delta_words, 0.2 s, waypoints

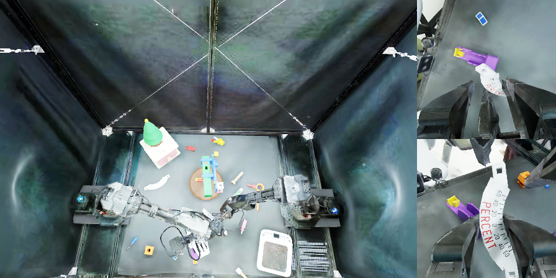R -18 1163 67, -69 36 -63, -72 -26 64, 27. L -40 1107 49, -23 96 -16, -44 5 90, 39. Camera 1256, 2 90 44, 100 -2 0

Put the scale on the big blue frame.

R close 27 L right 5 up 13 away 5 ccw 1 tipright 1 open 1
